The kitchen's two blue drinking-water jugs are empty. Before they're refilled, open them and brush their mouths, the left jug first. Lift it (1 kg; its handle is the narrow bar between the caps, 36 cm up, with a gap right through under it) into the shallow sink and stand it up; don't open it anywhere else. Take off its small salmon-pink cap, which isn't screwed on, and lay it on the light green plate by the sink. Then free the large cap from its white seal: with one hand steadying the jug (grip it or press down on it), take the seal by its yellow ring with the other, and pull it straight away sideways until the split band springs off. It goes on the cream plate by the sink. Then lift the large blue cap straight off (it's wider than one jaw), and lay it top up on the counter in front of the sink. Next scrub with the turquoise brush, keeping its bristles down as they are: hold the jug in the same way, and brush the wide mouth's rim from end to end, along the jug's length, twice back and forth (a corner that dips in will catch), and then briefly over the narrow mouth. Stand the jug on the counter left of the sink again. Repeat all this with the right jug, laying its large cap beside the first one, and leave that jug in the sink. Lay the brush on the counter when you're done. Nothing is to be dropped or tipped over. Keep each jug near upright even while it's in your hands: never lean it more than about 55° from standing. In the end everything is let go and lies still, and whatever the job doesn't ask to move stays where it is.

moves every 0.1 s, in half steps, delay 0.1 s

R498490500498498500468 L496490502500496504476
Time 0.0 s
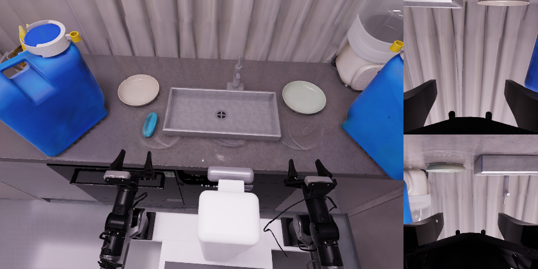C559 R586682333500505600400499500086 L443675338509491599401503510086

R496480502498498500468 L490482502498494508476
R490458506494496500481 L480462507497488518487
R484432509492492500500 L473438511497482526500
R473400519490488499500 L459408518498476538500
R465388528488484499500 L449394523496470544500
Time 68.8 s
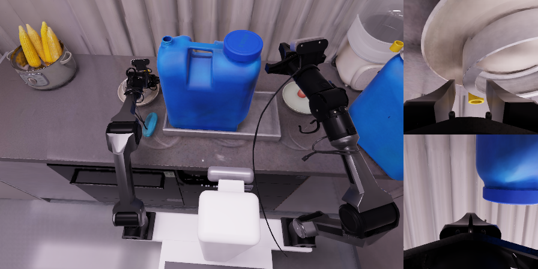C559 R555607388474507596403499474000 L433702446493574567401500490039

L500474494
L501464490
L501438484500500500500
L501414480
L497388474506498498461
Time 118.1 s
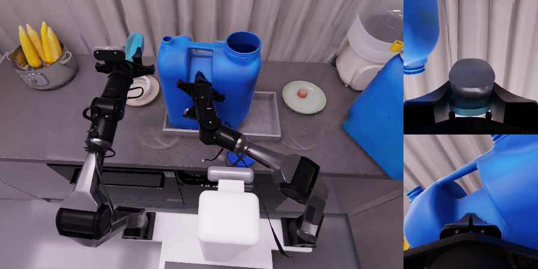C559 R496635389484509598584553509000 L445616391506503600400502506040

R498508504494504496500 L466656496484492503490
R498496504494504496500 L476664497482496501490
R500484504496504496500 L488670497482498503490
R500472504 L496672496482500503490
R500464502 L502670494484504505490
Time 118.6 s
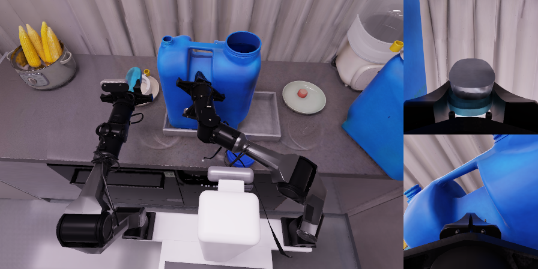C559 R496635389486513598586551505000 L439651389501515599400500501040

R502456500 L506670496484506503490
R504454496 L514658493486510501490
R506450496 L517642489488512501490
R508452494506500504500 L521614485490512499490
R508452494508500504500 L521594485492510496490
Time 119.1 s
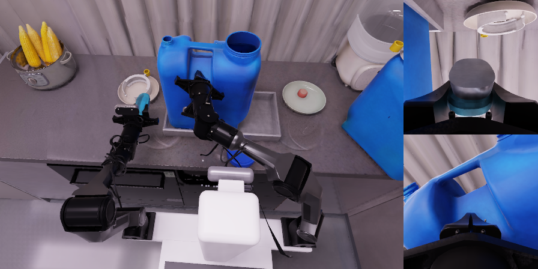C559 R496635390488517598587549502000 L440679387505523597400498506040

R508452494508498506500 L517572487494508496490
R508450494508500506500 L515556489496508496490
R508452494508500506500 L510540492496506496490
R508450494508500506500 L508530494496504496490
R508458492508498506500 L504524494494502496490
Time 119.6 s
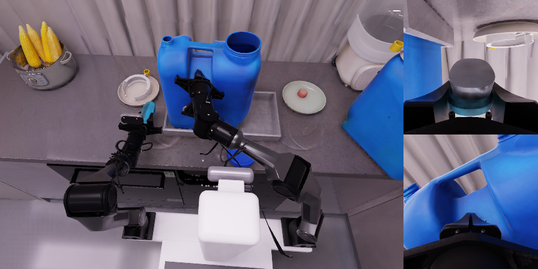C559 R496634390488517598587549502000 L443685385510523597401499511040

R506466494506498504500 L504524494494500496490
R504476494 L504524494494500498490
R502482496 L502524494494500498490
R500488498 L502520496494500498490
R498492498 L502512498
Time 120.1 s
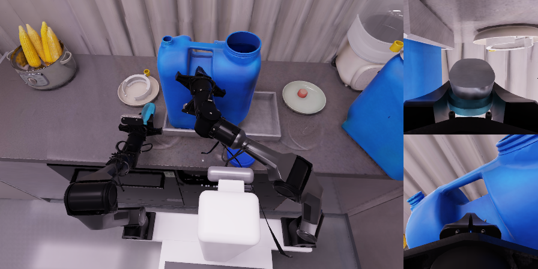C559 R497630390487515598586551503000 L443688385510525596401500511040

R498496498 L502506498
R496498498 L502504498
R496500500
R496502500
R496502500
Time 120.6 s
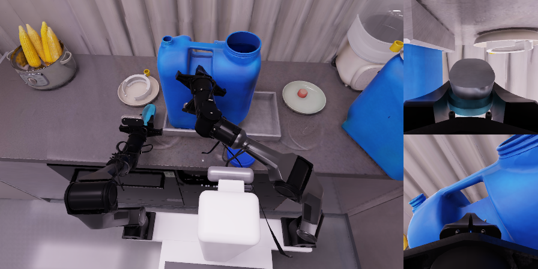C559 R497629390487514598586551504000 L443688385510525596401500511040

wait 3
R500502492 L500506500
R499504484 L500512500
R502504464 L500526500
R505504450 L502534502
R511502431496502500540 L500544502
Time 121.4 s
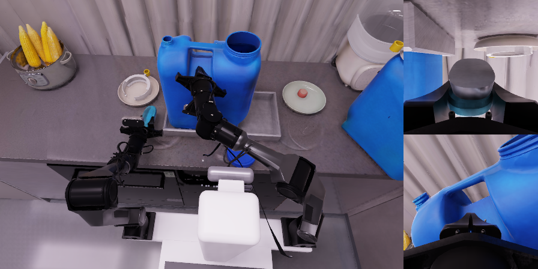C559 R496629387486513598586550506000 L443692385510527596401502510040

R518502421494504502540 L500548500
R530504424489502513540 L500548500
R539508432485502523524 L498544500
R548516450476500541510 L496534500
R556526465465498554500 L496528500
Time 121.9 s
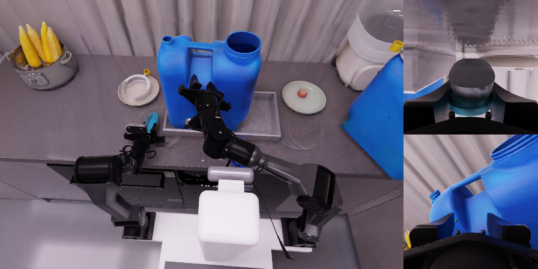C559 R500625371481515597581559506052 L443703384511528596401502510040

R561538477455498568500 L496518500
R561544485448496579500 L496514500
R559550487444500585500 L496514496
R557556487442504589500 L496514494
R553562485442508589500 L496512494
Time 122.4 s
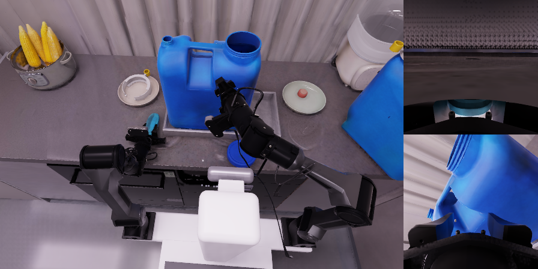C559 R518627365470530590536591481053 L443706385511524597401501511040

R551566485442512591500 L496512494
R547570488440518591500 L496512494496500502527
R546570490441522593500 L496510492496500502527
R544574492443526593500 L496510492496500502523
R542574494443530593500
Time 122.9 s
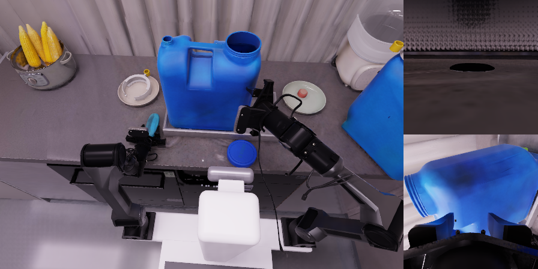C559 R534635362465539585481586452053 L443708385511526596401501511063

R542574500445536593500 L500488502
R542574504447540595500 L502480502
R541572510451542593500 L502468504
R539570512454544590500 L504456506
R529558517462540580500 L504442508
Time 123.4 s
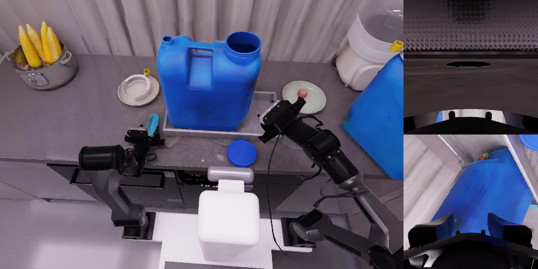C559 R550646359467546583427543447053 L442706384510526596400500510065

R521550519468536574500 L506428510502502502500
R509536520477528559500 L510410505502506508500
R499528520482520547500 L516396499501508516500
R487518521488512535500 L524384491501512530500
R481514523491506526500 L529378483502516540500
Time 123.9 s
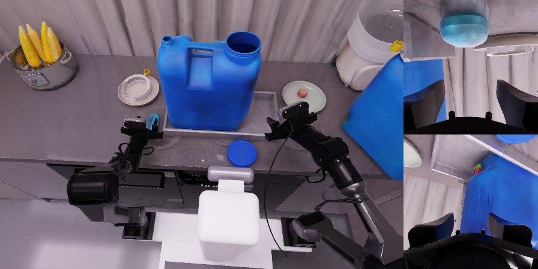C559 R559653359471549583408511462053 L443690384511525596401494513065

R477512523493502522500 L537370474505518554500
R477512523493502520500 L544364466505520564500
R477512523495502518500 L554358459510524572500
R477512523495502518500 L560354455512524574500
R479514519495500516500 L568354457516526573500
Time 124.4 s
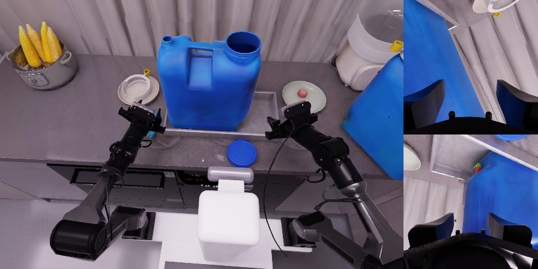C559 R558653360471548583407506463053 L454659378518523596417451527065

R483512513495500512500 L572356460518526571500
R488506507496500508500 L577364470519524569500
R494502502 L579370476519522569500
L583386488519518569500
L588404502520514571500
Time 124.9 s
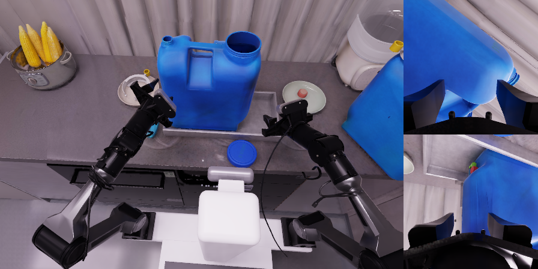C559 R556654362468548582407501464053 L471632371529518594451419530065

L585428512517508567500
L579442516517502563500
L563460519515496553500
L551470517512492547500
L529480517510490536500
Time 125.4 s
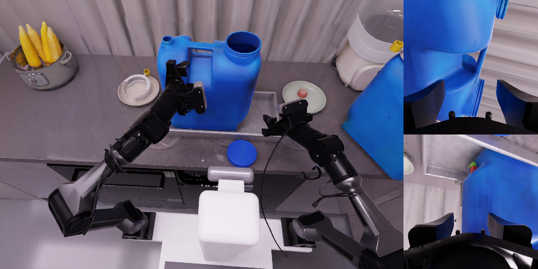C559 R556654362468548582407500464053 L491618372533518593490403523065

L515486515507488530500
L495488512505488518500
L484488507505488512500
L476488505504488506500
L476488505504488506500
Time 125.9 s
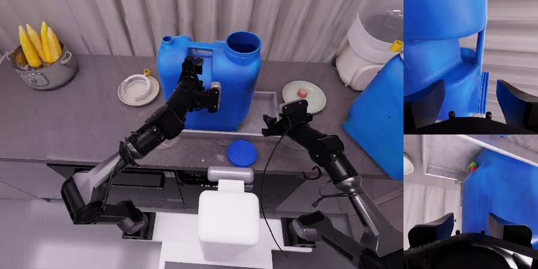C559 R556654362468548582407500464053 L498617374531520593503402520065

L476488505504488504500
L476490505504488504500
L480492503502490502500
L486494501500492500500
L492496500
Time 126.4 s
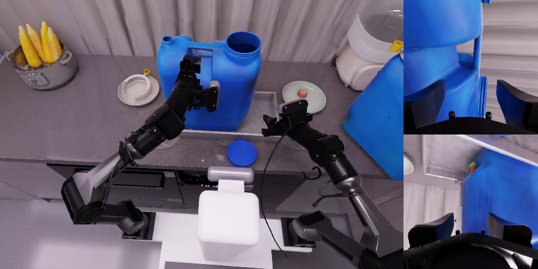C559 R556654362468548582407500464053 L495616374527519595504402518065

hold
hold
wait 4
L500500504
L502500508500502502500
L505502518
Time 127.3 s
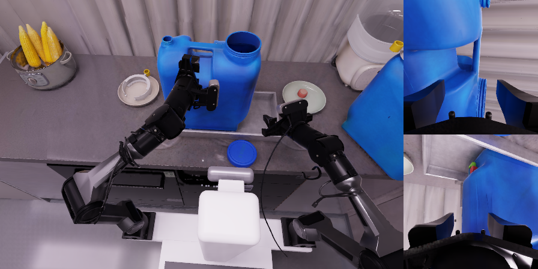C559 R556654362468548582407500464053 L495616375526519595504402519065

L507502526
L514502537
L518502543
L521502553504504498500
L521502559504504498500
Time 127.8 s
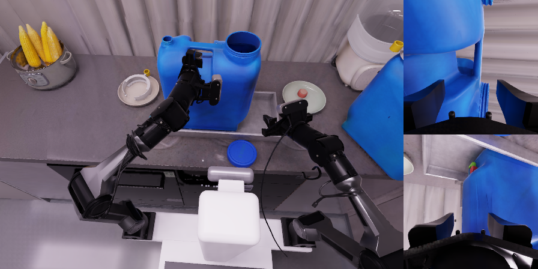C559 R556654362468548582407500464053 L497618381525520595505402519065

L521500563504504496500
L519500563504504496500
L517498557504504496500
L514496549504506496500
L512492539504506496500
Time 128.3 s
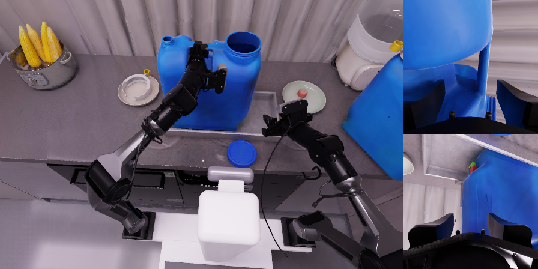C559 R556654362468548582407500464053 L501622395524520595506402520065

L509488530504506496500
L505484520504504496500
L502480510504504494500
L500476502506504494500
L498474496506504494500
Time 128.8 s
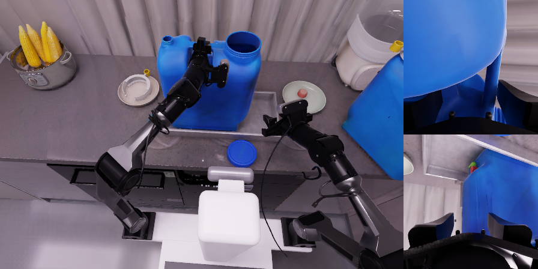C559 R556654362468548582407500464053 L502624402524522595507402520065

L498474494506504494460
L500474494506506494460
L500474494506506494460
L498490494502504496467
L496500494498502498480
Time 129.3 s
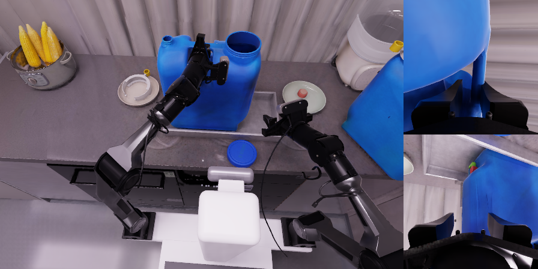C559 R556654362468548582407500464053 L503621403526517595504402517019

L496502494498500500482
L496504494498500500482
L496502494498500500482
L496494496
L496488496500498500490
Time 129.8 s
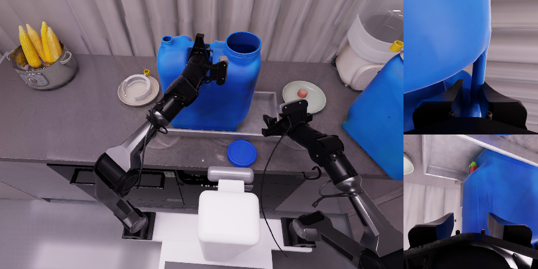C559 R556654362468548582407500464053 L502621402527517595504402517019

L496468496504498498490
L496450496506498496490
L496430494508498494490
L496408490512500491490
L495400484516500491490
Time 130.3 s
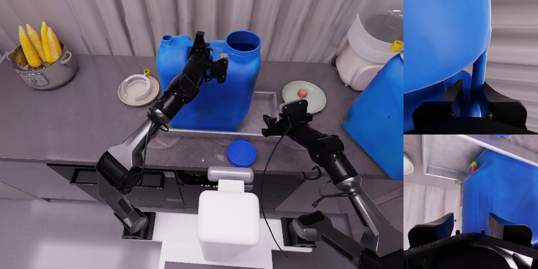C559 R556654362468548582407500464053 L502620403525521594504402520019

L495390480522504491490
L495390478523504489490
L493388476525504489490
L491390474525504487490
L489392473527504487490
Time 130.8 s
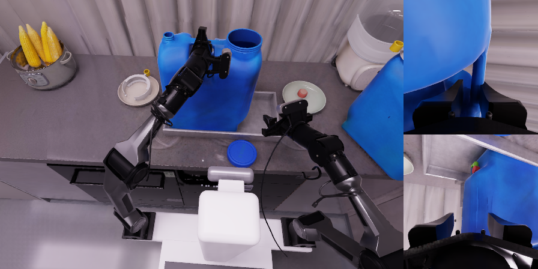C559 R556654362468548582407500464053 L504619404524525594506403524019

L489392471527504487490
L489392471527504487490
L487392471527504487490
L487392471527504487490
L487400473527504487490
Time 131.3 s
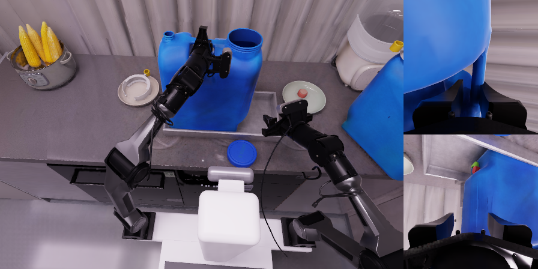C559 R556654362468548582407500464053 L504618404524525594506403524019

L491410474525504487490
L495426480521504489490
L501448490516506491490
L506476498508506494490
L510496503
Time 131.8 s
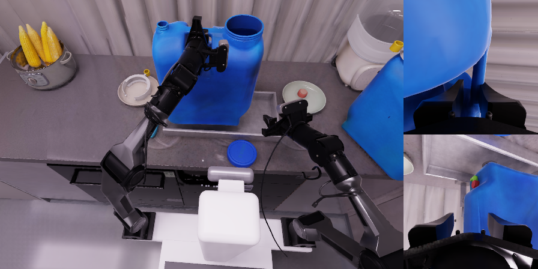C559 R556654362468548582407500464053 L501606401526514596501401514018

L506508506
L502512508
L502512508
L502510506
L502510504
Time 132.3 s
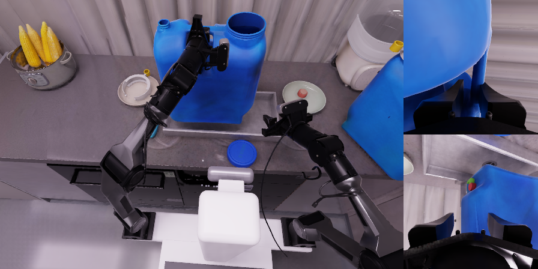C559 R556654362468548582407500464053 L502605401528512595499401513018

L502506504
L502504502
hold
hold
hold
